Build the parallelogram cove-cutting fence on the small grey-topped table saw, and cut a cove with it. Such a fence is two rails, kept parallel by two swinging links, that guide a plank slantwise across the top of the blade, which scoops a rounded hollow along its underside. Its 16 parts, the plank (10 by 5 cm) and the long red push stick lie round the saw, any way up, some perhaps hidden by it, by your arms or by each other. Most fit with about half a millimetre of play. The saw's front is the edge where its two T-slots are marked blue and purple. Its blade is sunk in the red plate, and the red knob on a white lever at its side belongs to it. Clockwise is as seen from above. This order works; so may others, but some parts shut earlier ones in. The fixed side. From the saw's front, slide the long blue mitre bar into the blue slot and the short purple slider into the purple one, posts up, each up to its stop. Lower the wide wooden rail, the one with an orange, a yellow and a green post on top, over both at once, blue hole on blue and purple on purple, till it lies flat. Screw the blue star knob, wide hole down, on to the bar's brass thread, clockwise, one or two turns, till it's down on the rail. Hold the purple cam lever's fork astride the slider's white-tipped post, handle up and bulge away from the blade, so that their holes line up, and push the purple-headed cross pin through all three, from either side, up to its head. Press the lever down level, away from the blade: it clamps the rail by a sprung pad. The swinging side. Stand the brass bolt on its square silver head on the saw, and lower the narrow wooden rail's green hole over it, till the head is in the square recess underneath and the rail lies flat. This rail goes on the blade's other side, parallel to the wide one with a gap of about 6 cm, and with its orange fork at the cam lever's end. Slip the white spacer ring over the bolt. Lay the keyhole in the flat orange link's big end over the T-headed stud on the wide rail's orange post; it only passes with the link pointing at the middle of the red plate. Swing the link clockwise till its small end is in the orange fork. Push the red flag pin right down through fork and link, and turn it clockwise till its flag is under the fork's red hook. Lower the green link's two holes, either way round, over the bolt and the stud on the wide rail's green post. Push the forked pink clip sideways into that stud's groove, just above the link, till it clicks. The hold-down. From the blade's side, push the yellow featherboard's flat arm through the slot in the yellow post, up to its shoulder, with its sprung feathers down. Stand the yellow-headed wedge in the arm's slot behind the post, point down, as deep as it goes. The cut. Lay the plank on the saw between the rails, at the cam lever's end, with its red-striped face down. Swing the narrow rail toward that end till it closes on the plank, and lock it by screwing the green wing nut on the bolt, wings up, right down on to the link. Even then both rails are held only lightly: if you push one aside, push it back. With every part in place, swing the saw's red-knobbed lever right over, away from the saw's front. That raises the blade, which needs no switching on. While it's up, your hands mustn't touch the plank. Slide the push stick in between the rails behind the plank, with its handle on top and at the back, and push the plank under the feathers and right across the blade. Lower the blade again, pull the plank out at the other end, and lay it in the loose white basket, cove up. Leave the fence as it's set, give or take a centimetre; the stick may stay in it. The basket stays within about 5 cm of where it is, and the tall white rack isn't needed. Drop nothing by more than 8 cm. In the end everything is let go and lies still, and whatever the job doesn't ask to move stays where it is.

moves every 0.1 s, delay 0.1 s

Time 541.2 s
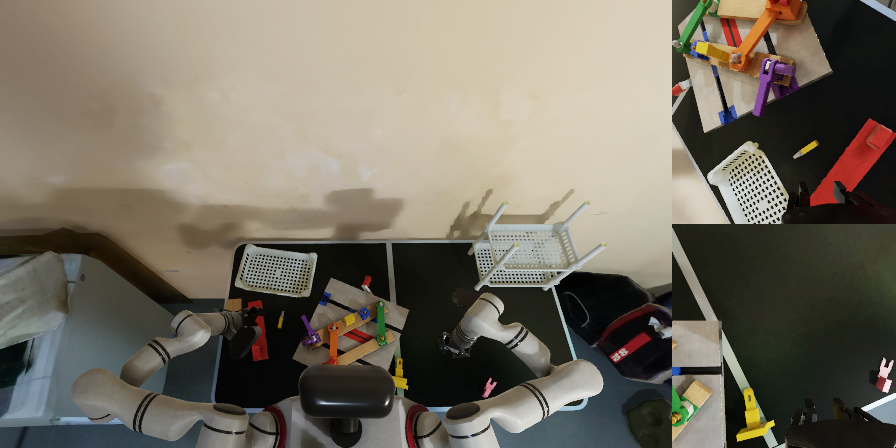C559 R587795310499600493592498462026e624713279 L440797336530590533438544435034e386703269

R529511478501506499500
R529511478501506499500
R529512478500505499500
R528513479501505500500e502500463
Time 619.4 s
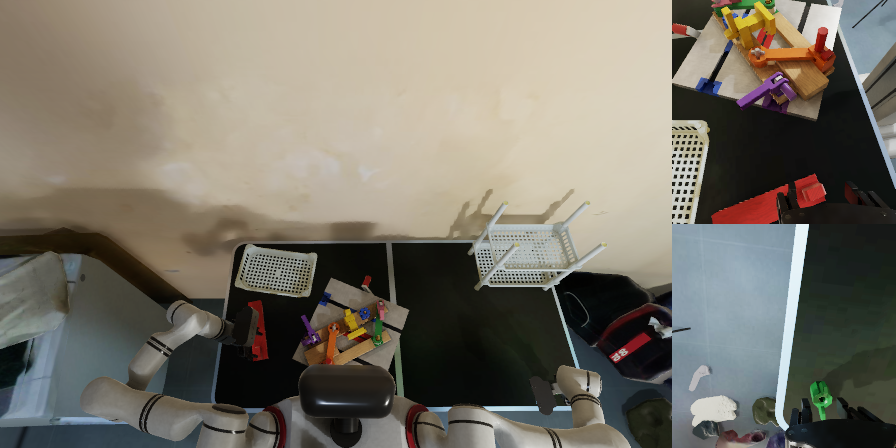C559 R678823289534594504485501599034e627715247 L441797316533594501488505401059e388714269

R503509502
R502510502
R501507502
R500506502
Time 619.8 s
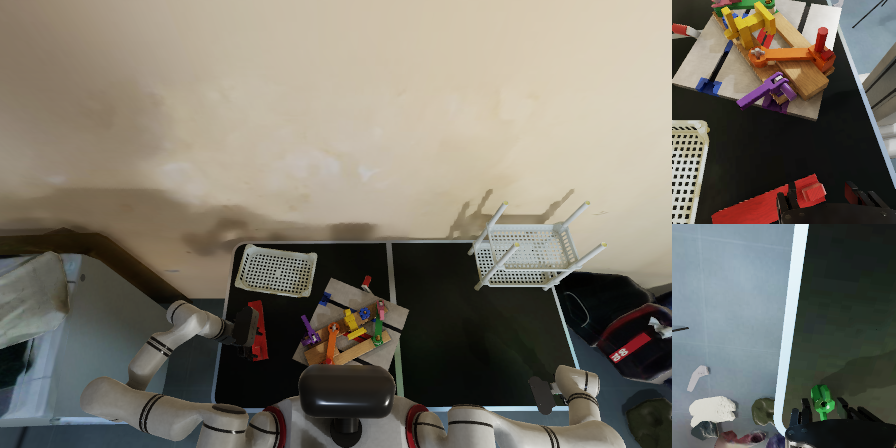C559 R680826289534594504485501599034e626718249 L441797316533594501488505401059e388714269

R501507501
R501508502
R501508502
R500504502501500500465
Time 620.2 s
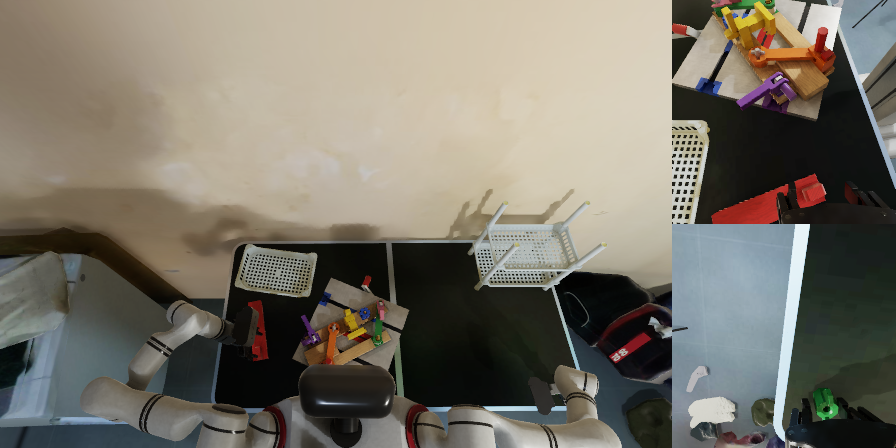C559 R681829289534594504485501599034e626720250 L441797316533594501488505401059e388714269

R500502502501500500465
R500501500500500500477
R499501500500500500477
R499501500500500500477
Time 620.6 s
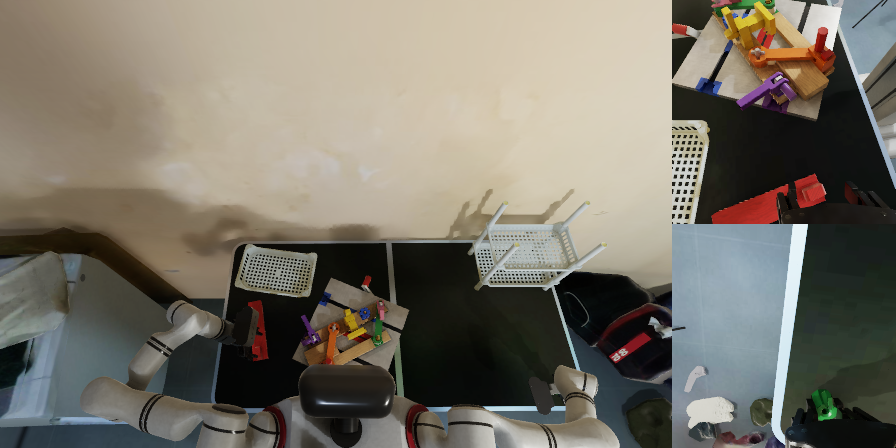C559 R681830290534594505485500599023e626721250 L441797316533594501488505401059e388714269

hold
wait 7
R498489500
R498478500
R498469501
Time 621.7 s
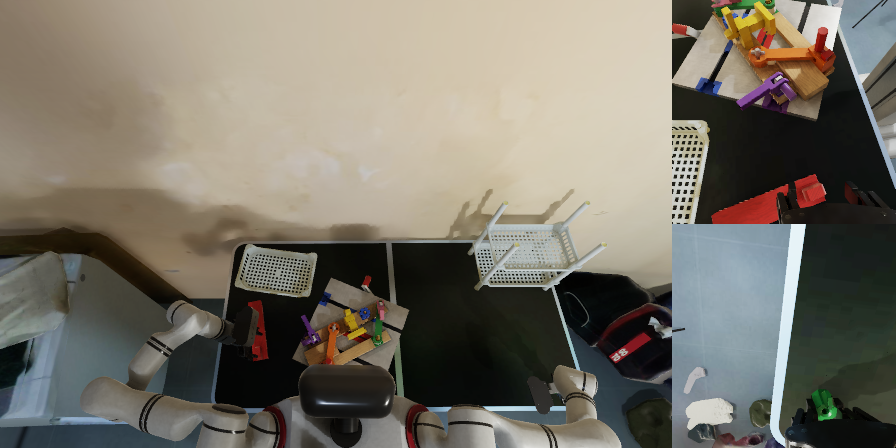C559 R680827290534594505485500599023e626719249 L441797316533594501488505401059e388714269

R493468502500501499490
R484473507500502500490
R479478509
R475483513
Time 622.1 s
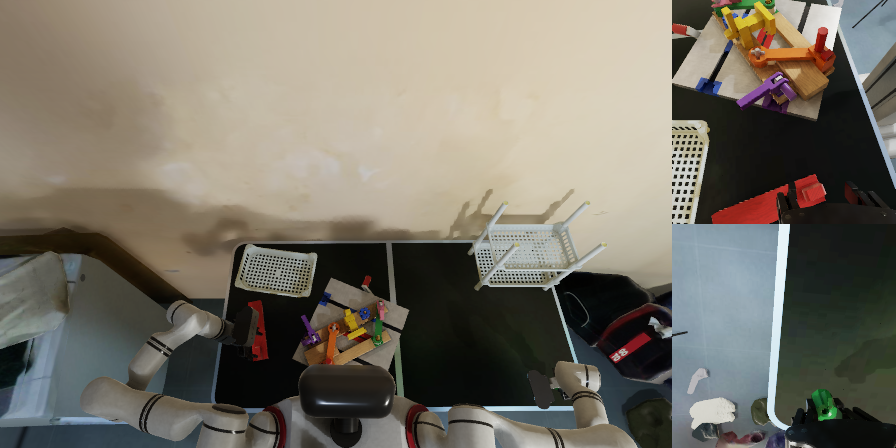C559 R674817293533594505487499599023e628710247 L441797316533594501488505401059e388714269

R474486513499500499490
R473490513
R472492515499500499490
R471493515
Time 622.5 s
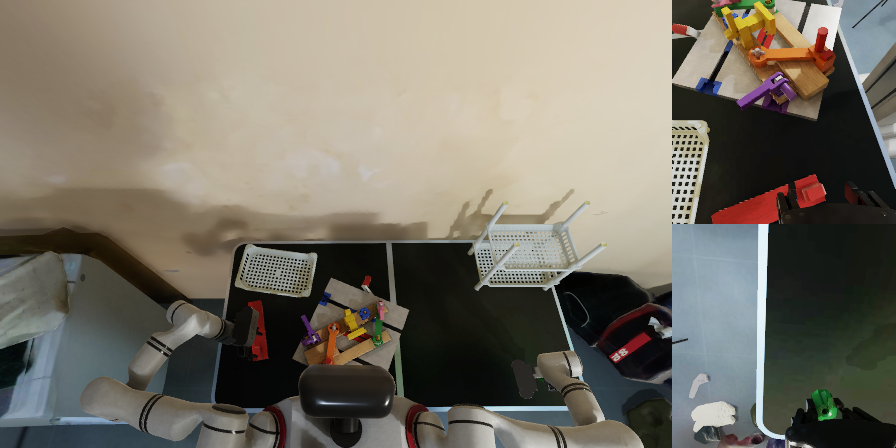C559 R662813298534594504489499599023e628707249 L441797316533594501488505401059e388714269

R471494516
R471496516500500499490
R469498516
R469499517
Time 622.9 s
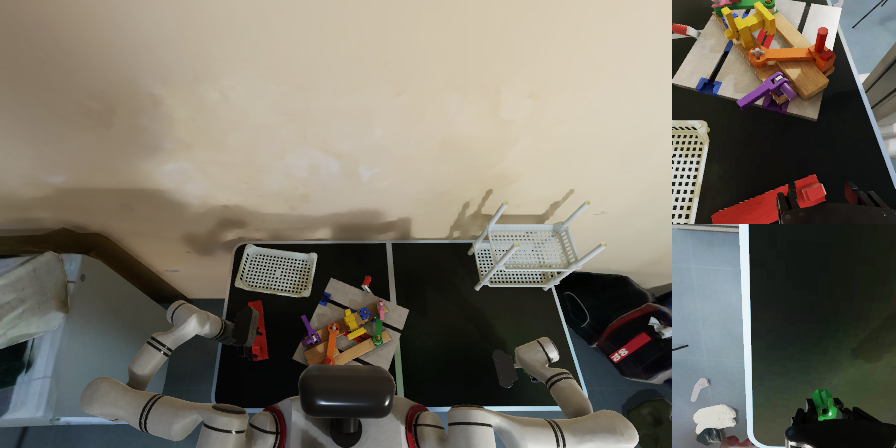C559 R650811303535594504490500600023e629709254 L441797316533594501488505401059e388714269

R469500517499500500490
R469501517
R467502518
R468504517500500500490
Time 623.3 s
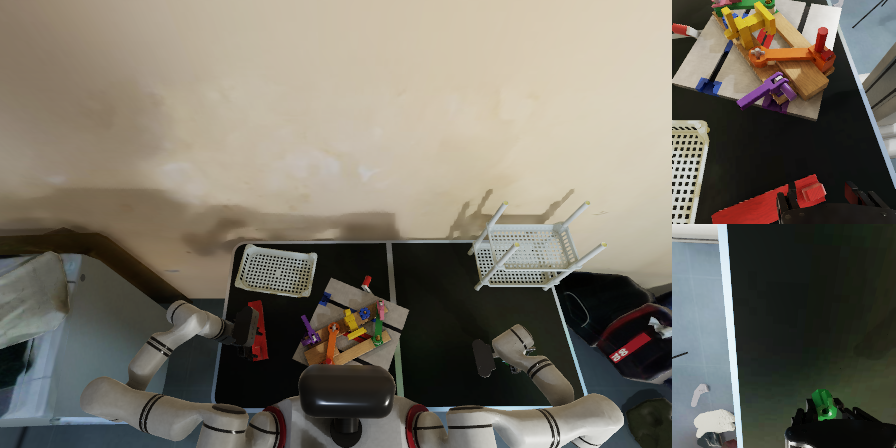C559 R637811309535594503491500600023e627714262 L441797316533594501488505401059e388714269

R468505517e494512527
R468506517500500500490e492513528
R469507517
R470511517501501500490
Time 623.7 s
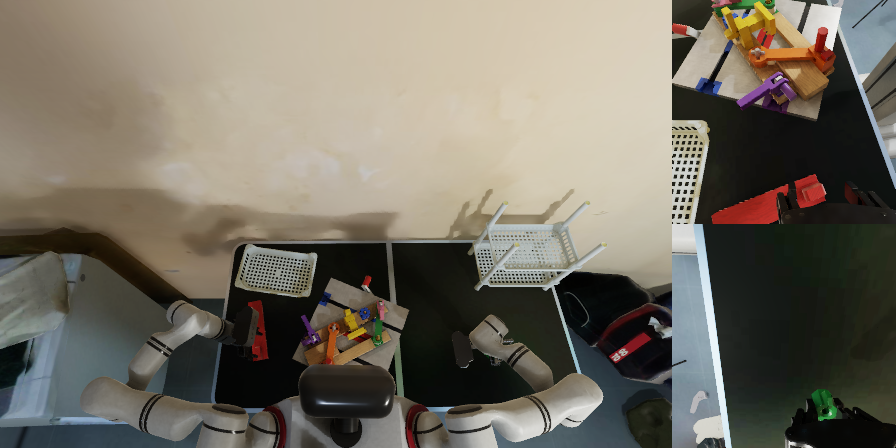C559 R624814315535594502493500600023e624720272 L441797316533594501488505401059e388714269

R473513514
R482508509
R489510506499501500490
R493513505
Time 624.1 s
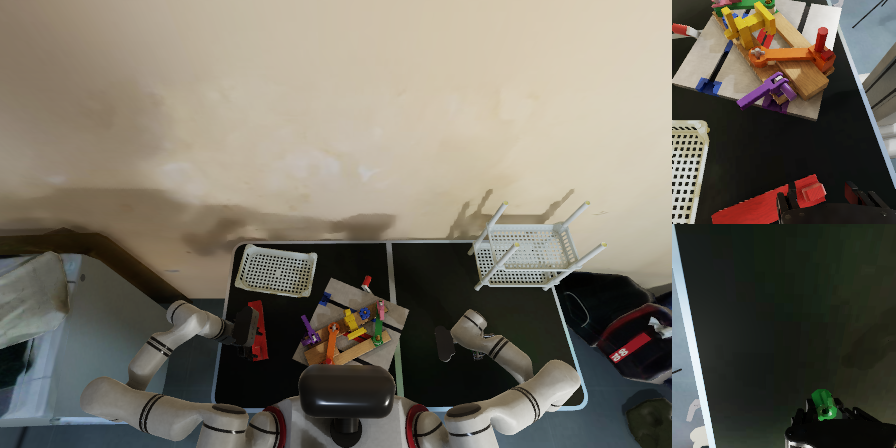C559 R615818319534594502494500600024e620727279 L441797316533594501488505401059e388714269

R490514505
R491511505
R495506504
R498505502
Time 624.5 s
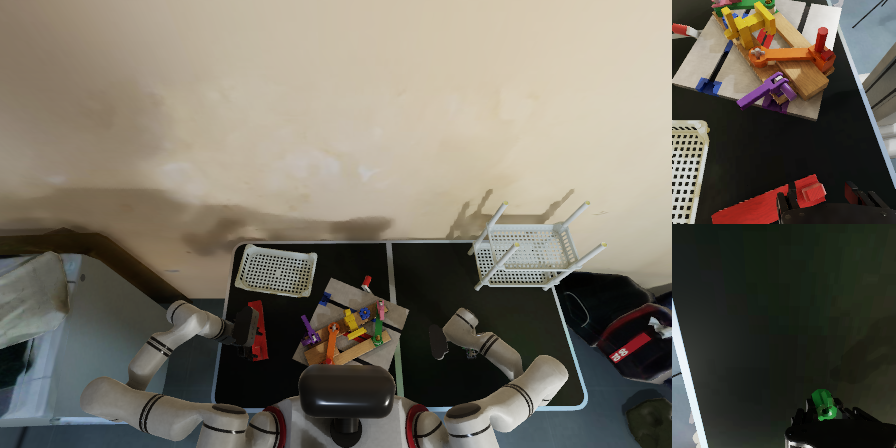C559 R612823320534594501495501600024e617730281 L441797316533594501488505401059e388714269

R501506501
R501507501
R501508500
R500508499
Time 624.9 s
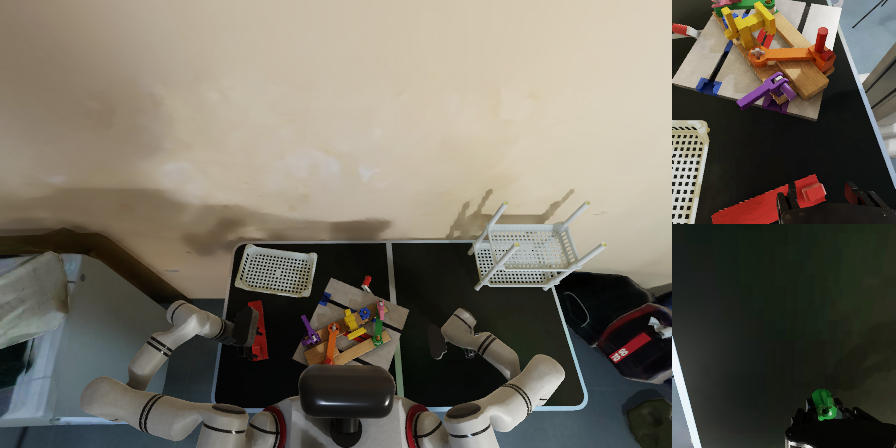C559 R612825321534594502495500600024e616732282 L441797316533594501488505401059e388714269

R500507499
R501504500
hold
hold
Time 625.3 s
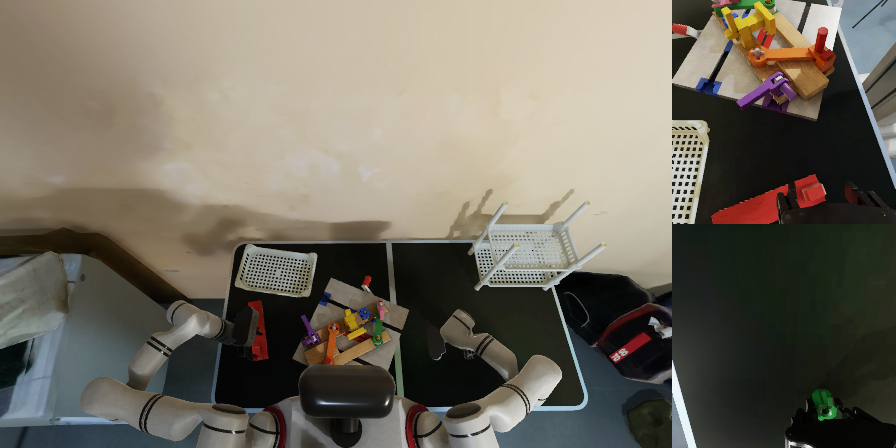C559 R612828321534594501495500600024e615733281 L441797316533594501488505401059e388714269

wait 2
R500502499501501500490
R500504499
R499505499
R499504501
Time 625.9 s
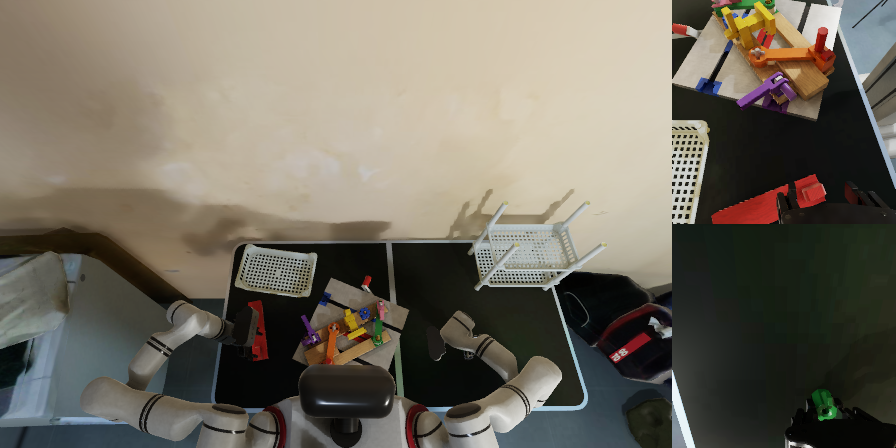C559 R612829321535594502495500600023e615733281 L441797316533594501488505401059e388714269

R500503500
R500503500
R500502500
R500500500
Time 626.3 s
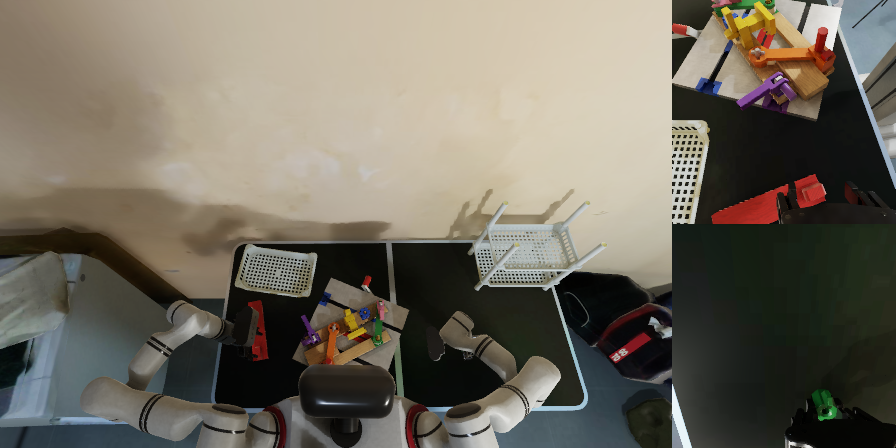C559 R612829321534594502495500600023e615734281 L441797316533594501488505401059e388714269

hold
R500499500
R500498500
hold
R500499500500500500514
R500499500500500500509
R500499500500500500508
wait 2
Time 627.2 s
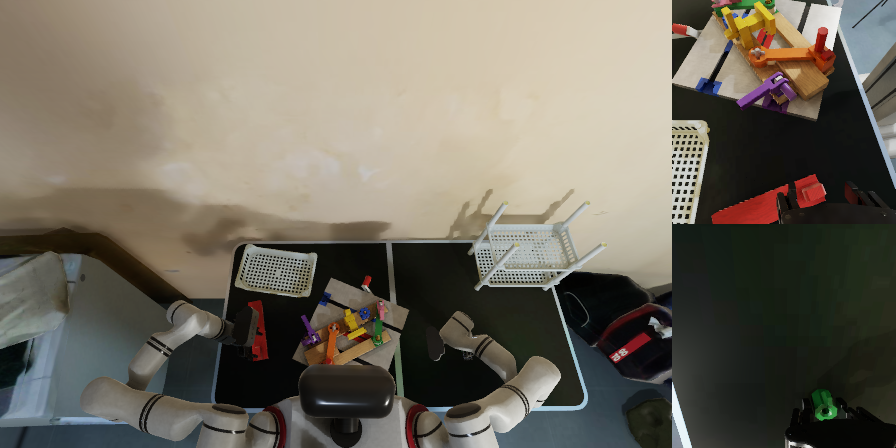C559 R612829321534594502495500600032e615734281 L441797316533594501488505401059e388714269

hold
R497490500
R494481500
R493479501
R494480501
R497488501
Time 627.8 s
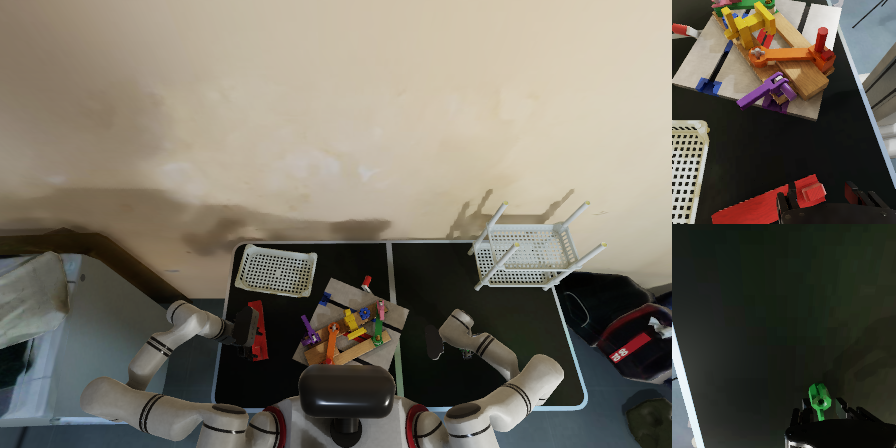C559 R609823320534594502495500600032e615732282 L441797316533594501488505401059e388714269

R500496501
hold
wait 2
R500494500500500502500
R500489500500500504500
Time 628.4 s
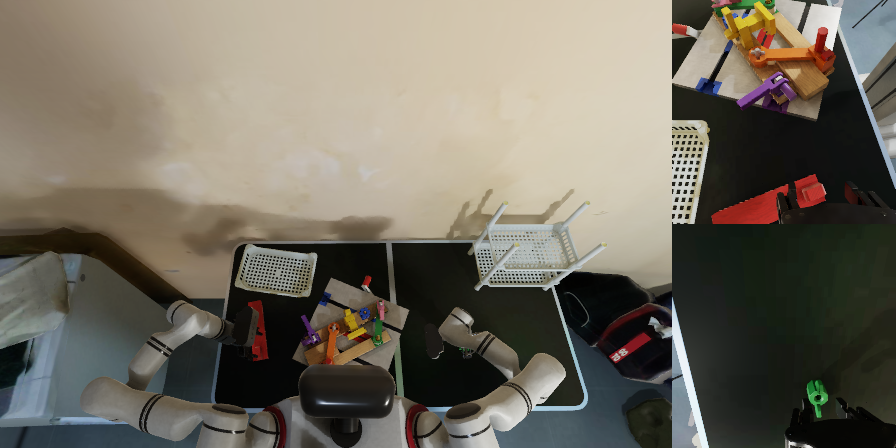C559 R608821321534594502495500600032e616730282 L441797316533594501488505401059e388714269

R503492501500500509500
R504498500500500514500
R507503499500502514500
R506505498499502512500
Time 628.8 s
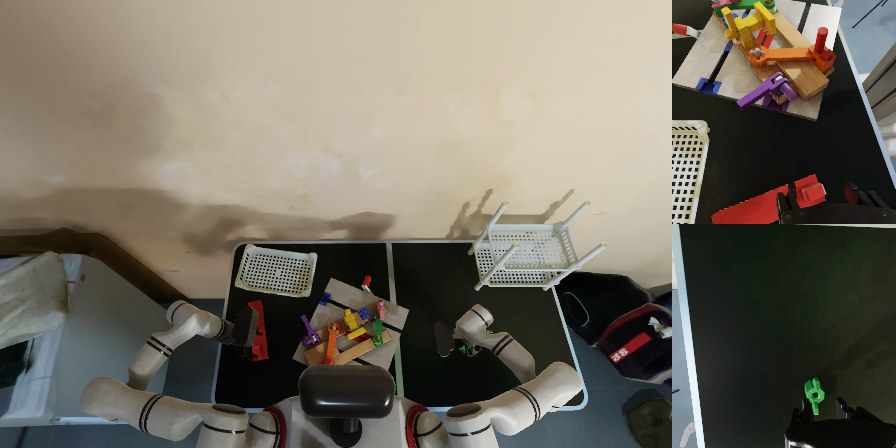C559 R609818321520598502494500600032e621726277 L441797316533594501488505401059e388714269

R504505499500502510500
R502504500500502510500
R502504500500501511500
R501502501500501507500
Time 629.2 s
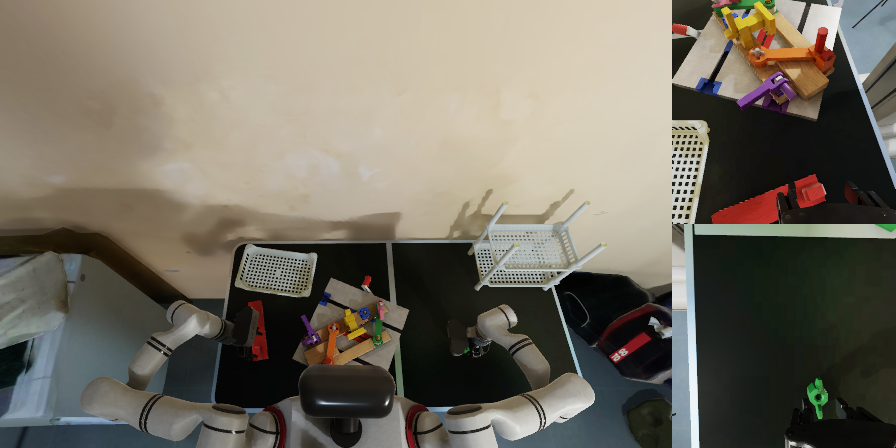C559 R610820321504600500494500600032e623724272 L441797316533594501488505401059e388714269

R501501500
hold
hold
hold
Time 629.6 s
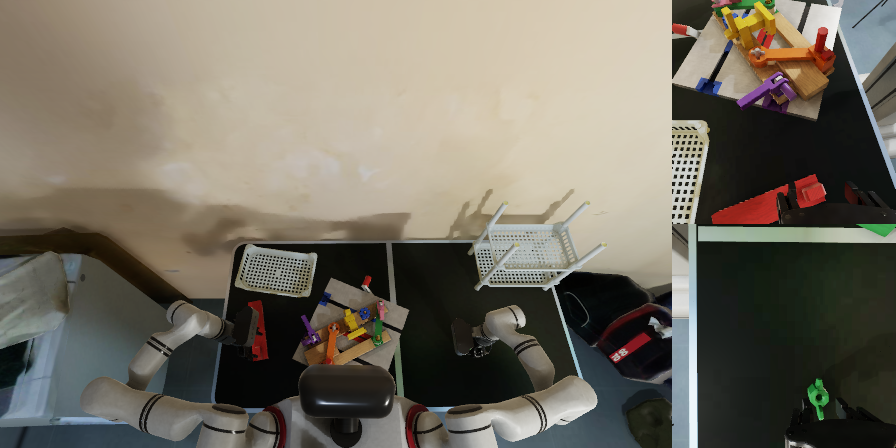C559 R611821321501600500495500600032e623724271 L441797316533594501488505401059e388714269

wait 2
R500508501
R500514501
R499511500
R499510500
R499510501
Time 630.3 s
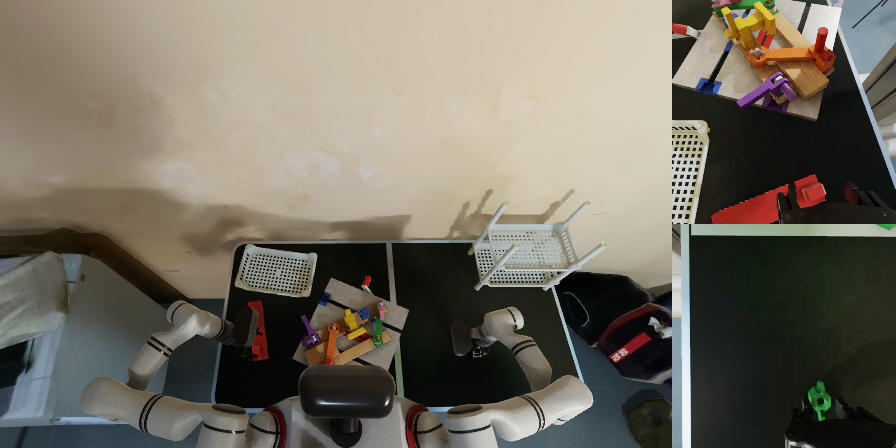C559 R611825321500600500496500600032e622726272 L441797316533594501488505401059e388714269

R499510499
R499507500
R500507500
R500507499
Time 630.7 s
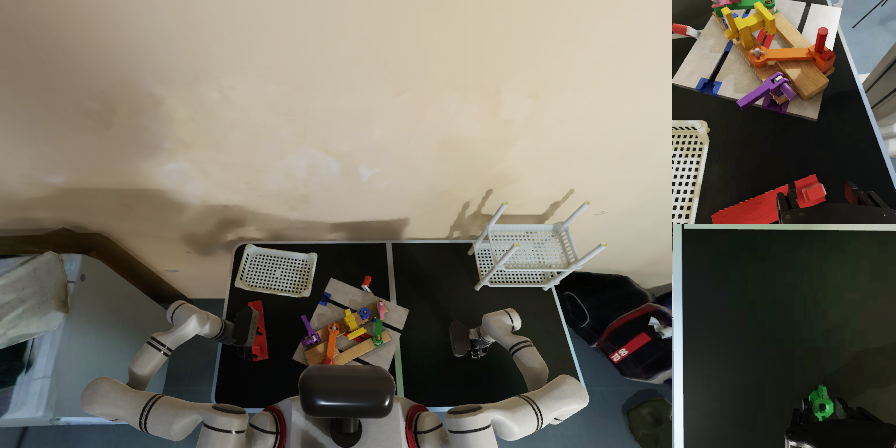C559 R611828321500600500496500600032e621728272 L441797316533594501488505401059e388714269

R499508500
R500508500
R500505500500500501467
R499502500500500501467
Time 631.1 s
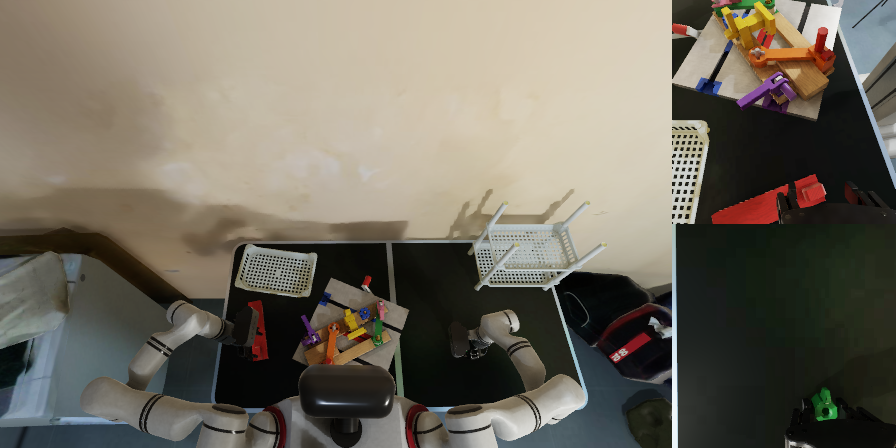C559 R611831321500600500496500600028e621729272 L441797316533594501488505401059e388714269

R499501500500501500477
R499501499500501500477
R499500499500500500477
hold
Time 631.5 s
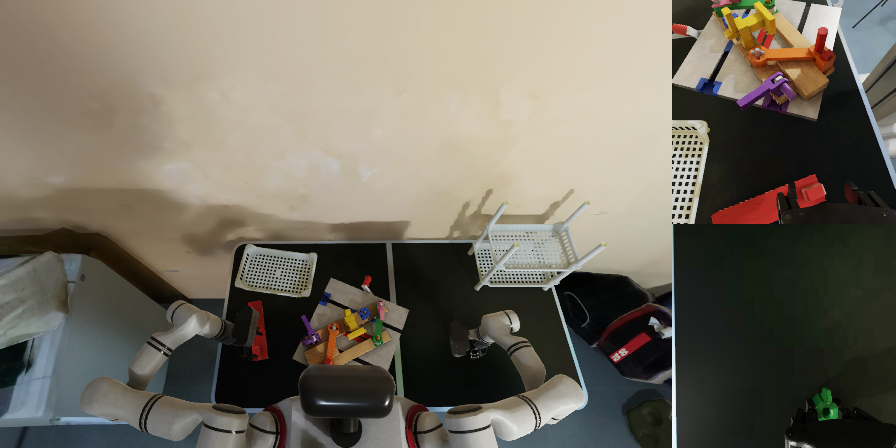C559 R611831321500600500496500600024e621729272 L441797316533594501488505401059e388714269

hold
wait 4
R500489500
R500478500
R497470500500494500490
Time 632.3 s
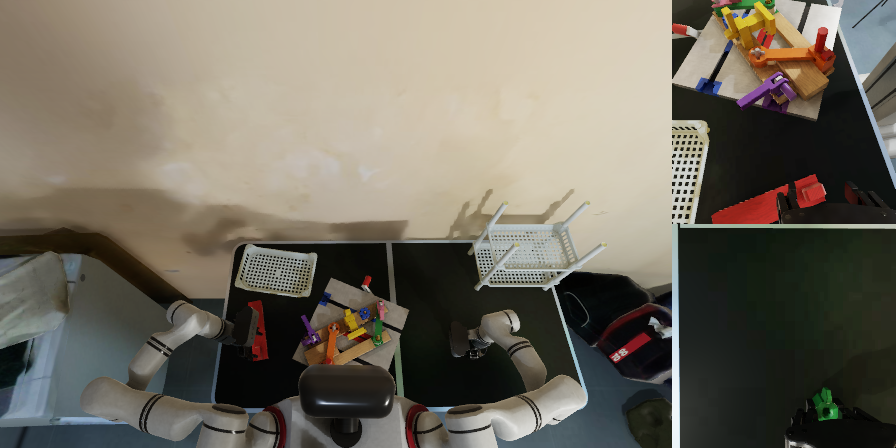C559 R610828321499600500496500600024e621728272 L441797316533594501488505401059e388714269

R493468499500488500490
R486469500500487499490
R481472502500489499490
R476474503500490500490
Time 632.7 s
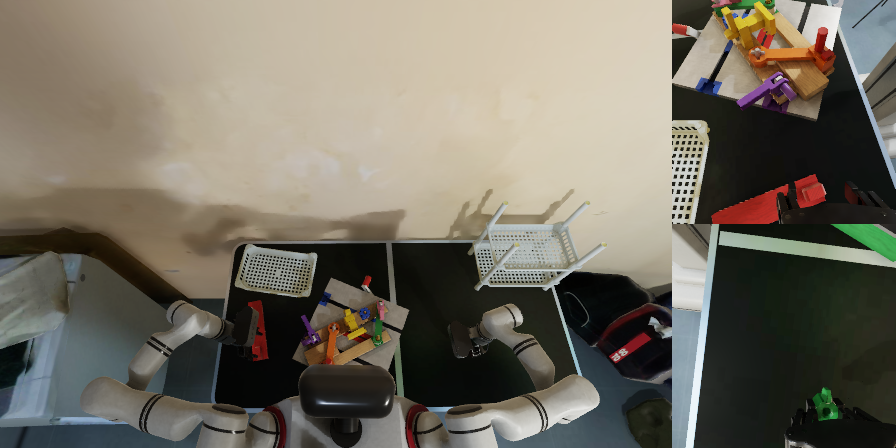C559 R605816321500600500482500598024e624721272 L441797316533594501488505401059e388714269

R475476503500490500490
R473477503500490500490
R473478502500491500490
R472480503500492500490
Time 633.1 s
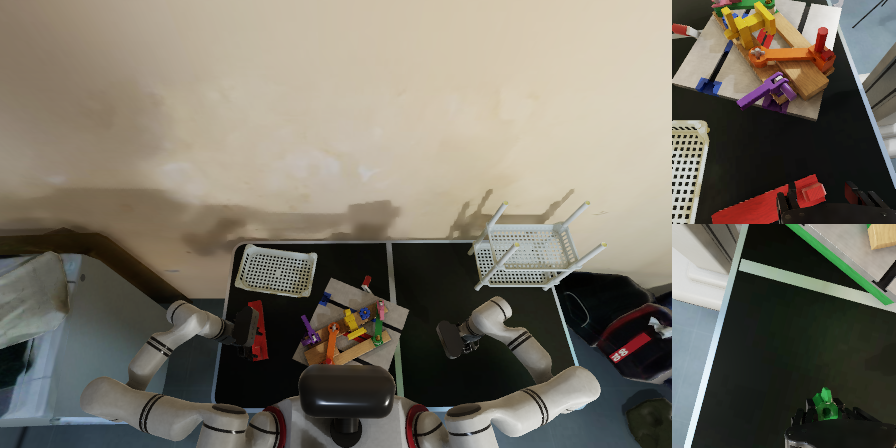C559 R595807321499600500469500595024e623718277 L441797316533594501488505401059e388714269

R471481503500492499490
R469481503500491500490
R468482502500491500490
R468484502500492500490
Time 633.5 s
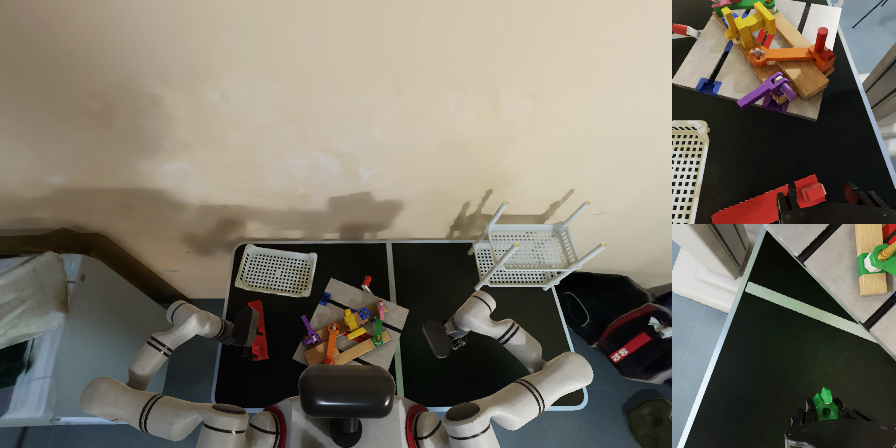C559 R583799322500600500459500591024e620716285 L441797316533594501488505401059e388714269

R467484502500491500490
R467485501500491500490
R466485502500491500490
R466486502500491500490
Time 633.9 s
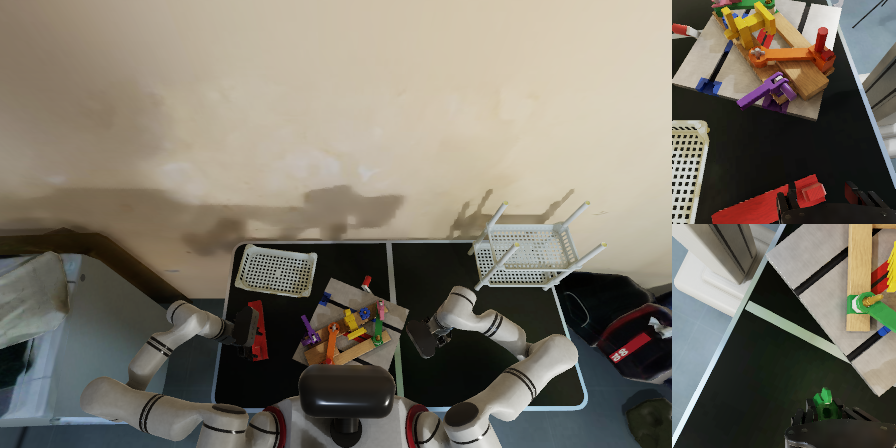C559 R570793322500600500450500586024e614715294 L441797316533594501488505401059e388714269

R466487502500491500490
R466488501500491500490
R465488501500491500490
R465490502500490500490
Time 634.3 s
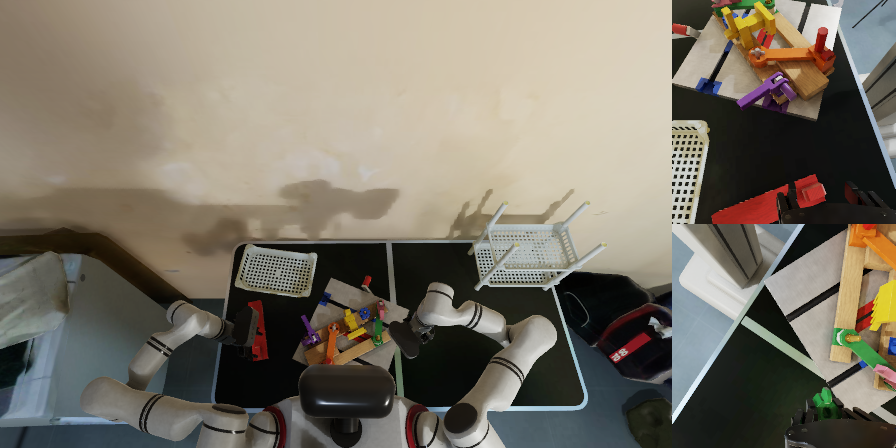C559 R557788322500600500440500580024e605714304 L441797316533594501488505401059e388714269

R465492502500489500490
R464495501500488500490
R466497501499488500490
R478499500499492500490
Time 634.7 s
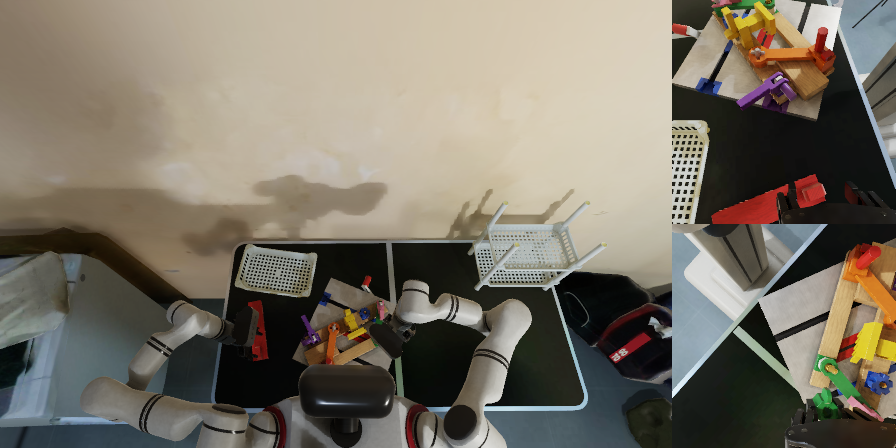C559 R543786323500600500429500570024e594713312 L441797316533594501488505401059e388714269

R485504500500492500490
R487509500500490500490
R485510501500490500490
R488508501500492500490
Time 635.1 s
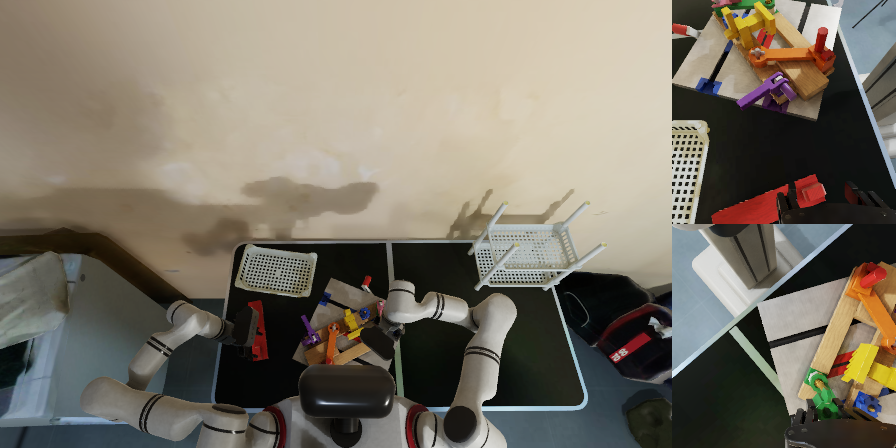C559 R537788322500600500420500560024e588714315 L441797316533594501488505401059e388714269

R493507501500496500490
R497507501
R499508500
R500508500500499500490
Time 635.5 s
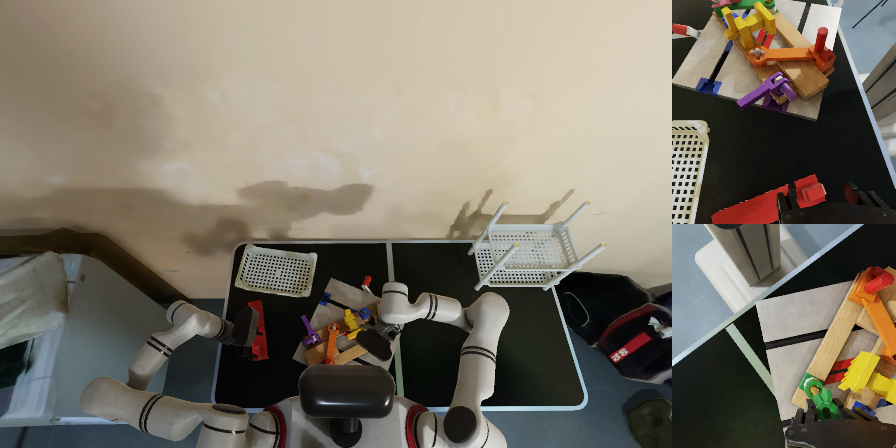C559 R534791323500600500417500556024e585716315 L441797316533594501488505401059e388714269

R500508500
R499507500
R499504500
hold
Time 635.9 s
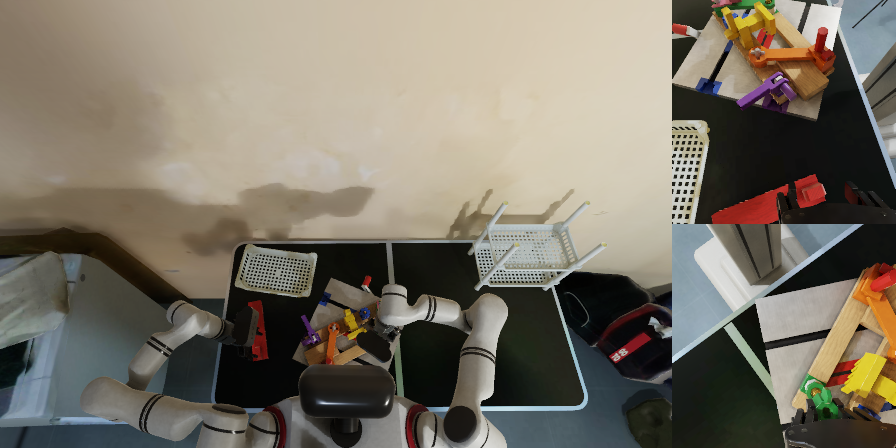C559 R534793323500600500417500555024e585717315 L441797316533594501488505401059e388714269

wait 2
R501503501503500499490
R501505502505500497490
R500506501503499497490
R500506501
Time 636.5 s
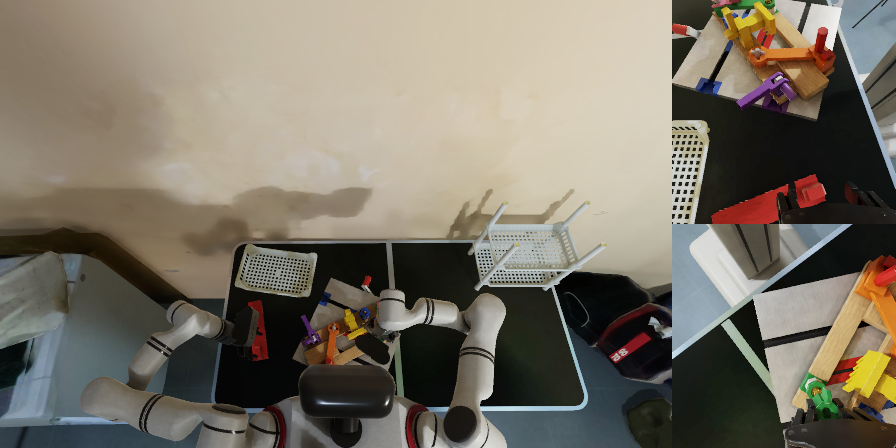C559 R534795323502600504417500556024e585718315 L441797316533594501488505401059e388714269

R500505500
R500505500
R500507500
R500506500
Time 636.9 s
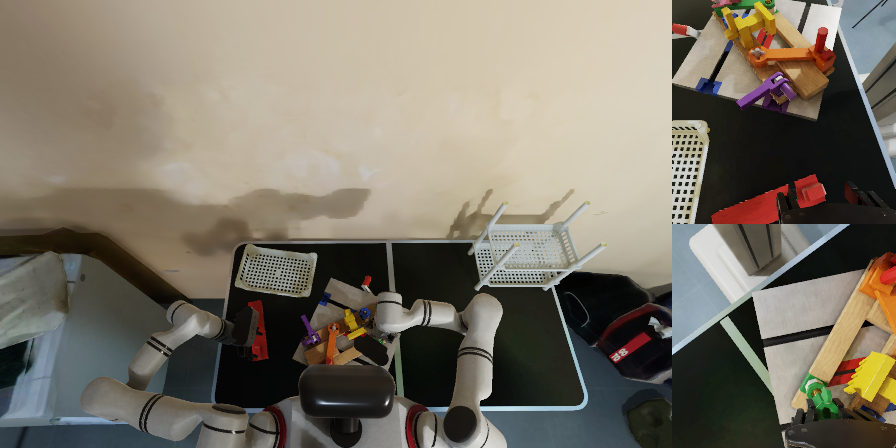C559 R534797323503600504416500555024e584719315 L441797316533594501488505401059e388714269

R500505500
R500505500
R500505500
R500504500
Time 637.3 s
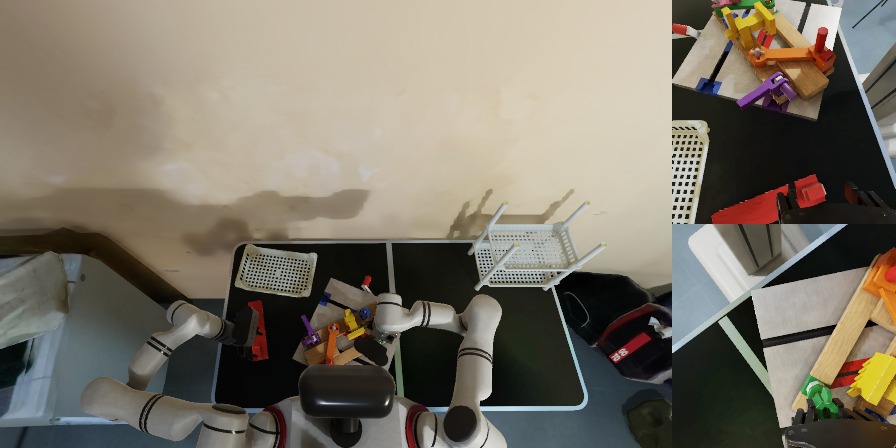C559 R534799323503600504416500555024e584720315 L441797316533594501488505401059e388714269

R500504500
R500504500
R500503500
R500500500
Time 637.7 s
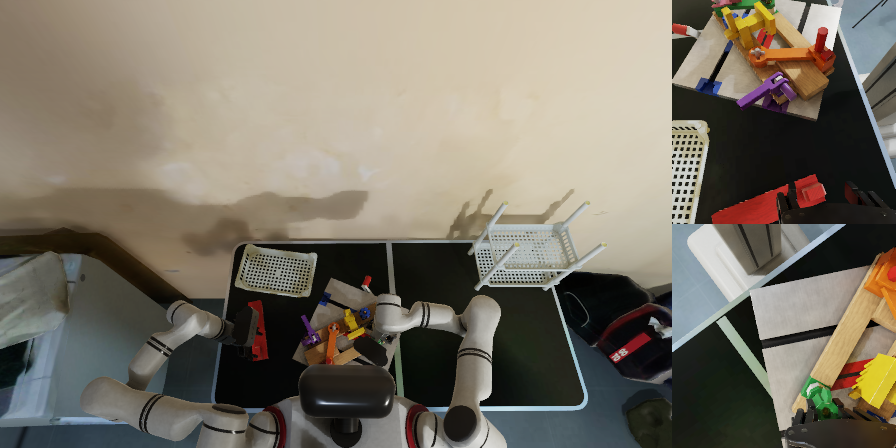C559 R534800323503600504416500555024e584721314 L441797316533594501488505401059e388714269

hold
R500499500
R500498500
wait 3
R501499500501523501490
R501501500502547502490
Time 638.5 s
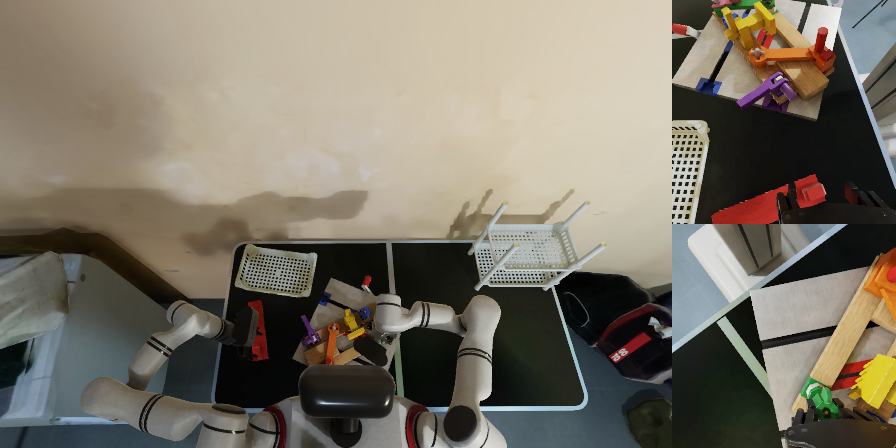C559 R534800323503600504421500561024e583721314 L441797316533594501488505401059e388714269

R500504499502554502490
R500505499501554502490
R500505499501553503490
R500503500502554503490
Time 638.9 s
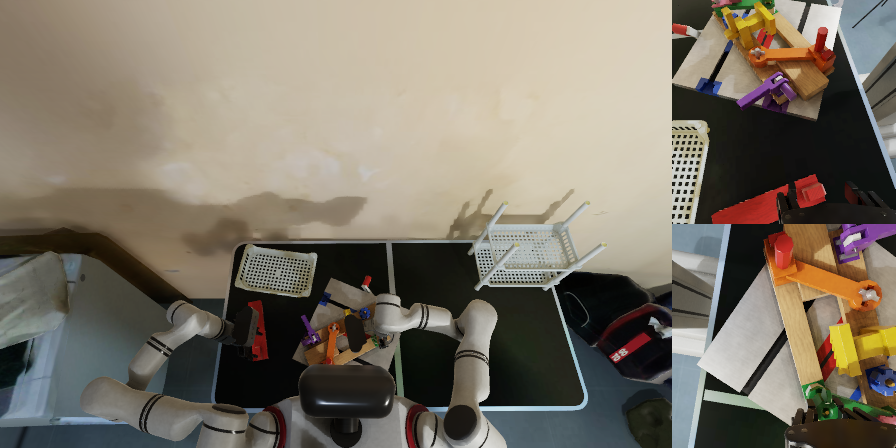C559 R534801323503600504487496599024e582726313 L441797316533594501488505401059e388714269

R500500500502554502490
R500497501502554502490e496504499
R500497501502554502490e498502500
R500499501502553502490
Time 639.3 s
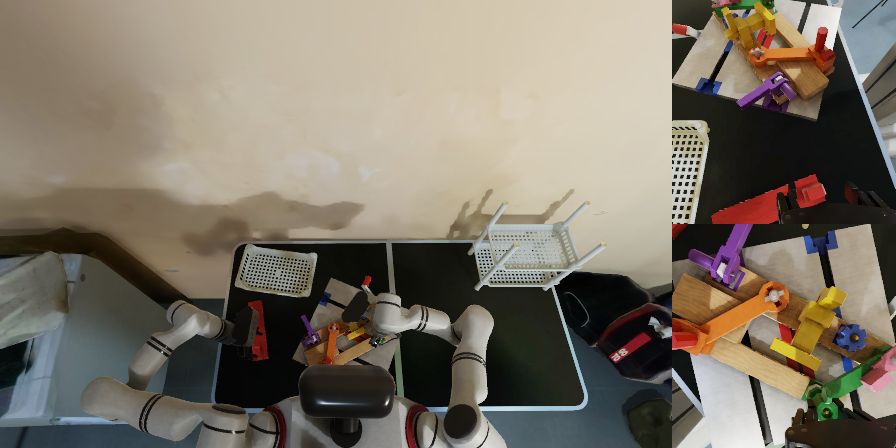C559 R534800323503600504564495576024e581731311 L441797316533594501488505401059e388714269

R500503501502554502490
R501505501502554502490
R501503501502554502490e500505497
R501501502502555502490e502500500
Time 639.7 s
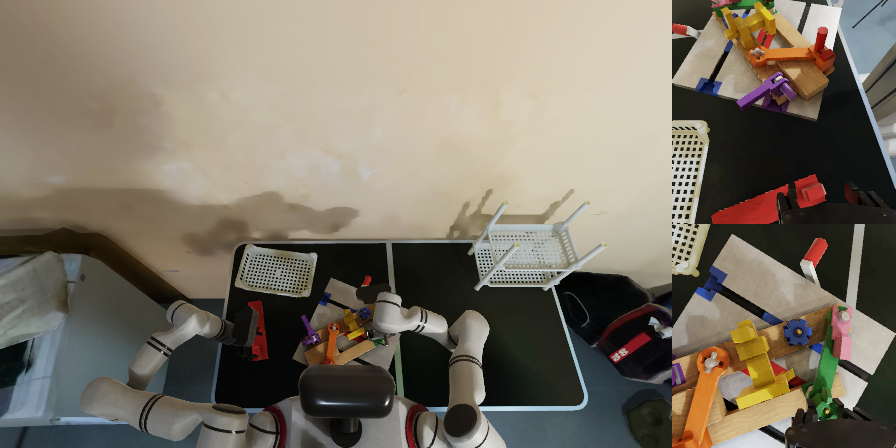C559 R534801323503600504600497505024e579735309 L441797316533594501488505401059e388714269

R501498502502554502490
R501498502502554502490
R501501502503554502490
R501504502503554502490e501503498
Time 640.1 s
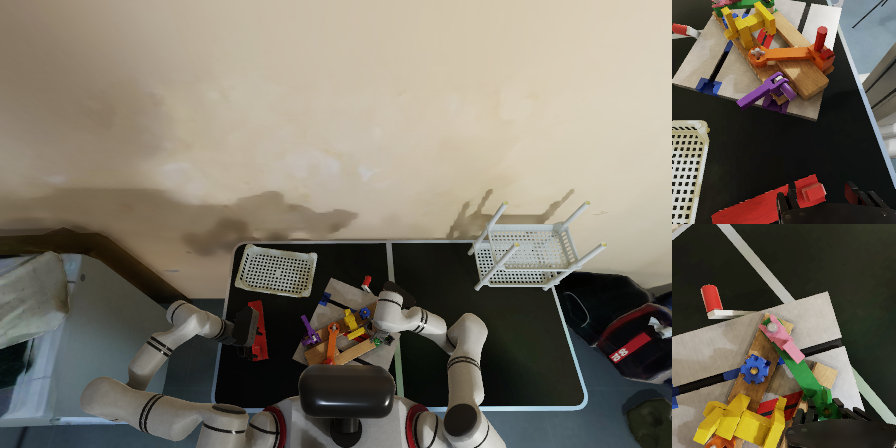C559 R534800323503600503572500431024e578737308 L441797316533594501488505401059e388714269

R500504502503555502490e504499500
R501502502502553502490
R501501501502553502490
R501500501502554502490
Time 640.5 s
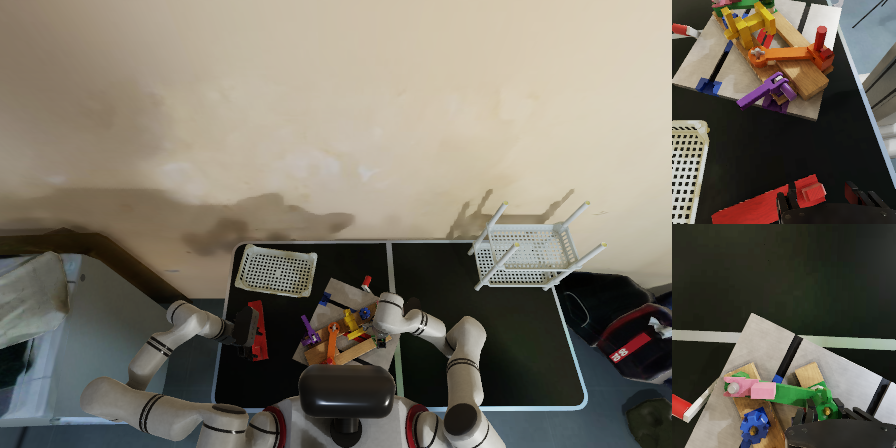C559 R534801323503600504498504400024e577740306 L441797316533594501488505401059e388714269

R501500501502554502490e499502499
R500502500502555502490e503499500
R500501501502553502490
R500501500502553502490
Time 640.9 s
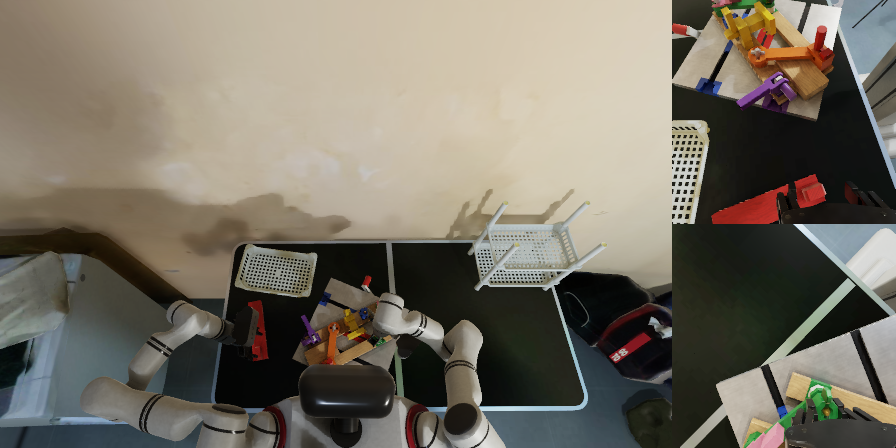C559 R534801323503600504425505434024e576742305 L441797316533594501488505401059e388714269

R500501499502554502490e495507495
R499501499502554503490e497504497
R499500500502553503490
R500500499501554503490
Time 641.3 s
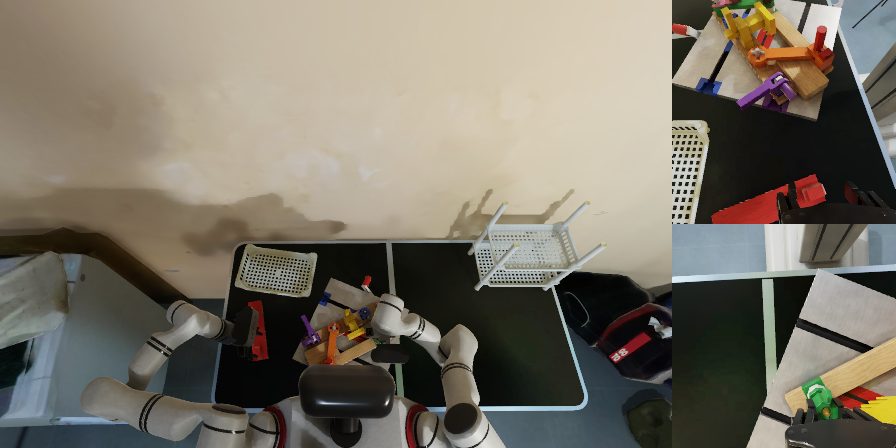C559 R535801324503600505401503510024e573745302 L441797316533594501488505401059e388714269

R499502499501554502490e492507494
R499504499502554502490e495505496
R499503500502553502490
R499501500502554503490
